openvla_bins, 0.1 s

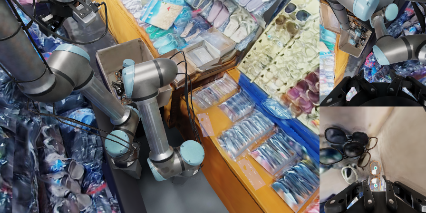R -266 -66 1319, -24 66 71, -92 7 -38, 44. L -305 -253 562, -43 13 89, -55 74 -38, 88. Camera 1032, 0 -51 -86

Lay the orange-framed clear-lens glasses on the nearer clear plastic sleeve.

128 128 128 128 128 128 130 128 128 128 128 128 128 255
